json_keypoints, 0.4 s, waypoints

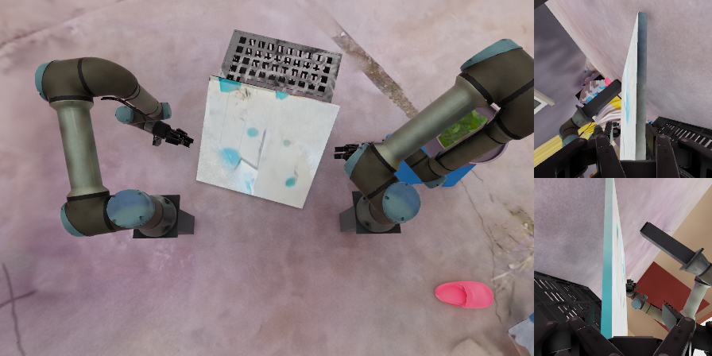R 281 -306 268, 6 96 -28, -61 26 75, 88. L 384 365 170, -40 -90 -18, 65 -14 -74, 46. Camera -140 -5 1465, 25 0 -97, -2 -100 0
{"right": {"points": [273.5, -420.5, 302.0, 313.5, -319.6, 227.9, 248.1, -291.7, 308.6]}, "left": {"points": [432.1, 472.8, 191.7, 405.9, 360.1, 146.0, 362.8, 369.5, 194.9]}}

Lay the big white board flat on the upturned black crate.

{"right": {"points": [271.8, -418.3, 292.6, 311.1, -316.2, 219.5, 245.1, -289.7, 300.3]}, "left": {"points": [433.0, 469.1, 179.1, 405.9, 355.8, 135.4, 362.8, 366.5, 183.8]}}
